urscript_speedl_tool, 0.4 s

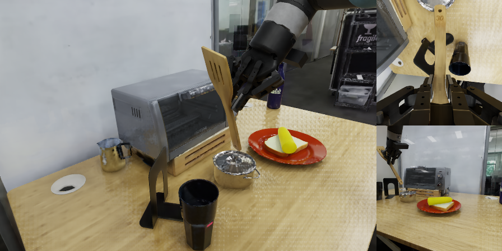R 93 148 449, -55 81 -20, 58 20 -79, 19. Camera 423, -1 41 91, 100 2 0

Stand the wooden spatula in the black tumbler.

speedl(in_tool([-0.281, 0.061, 0.071, -0.26, -0.42, 0.28]), a=5)
rq_move(255)
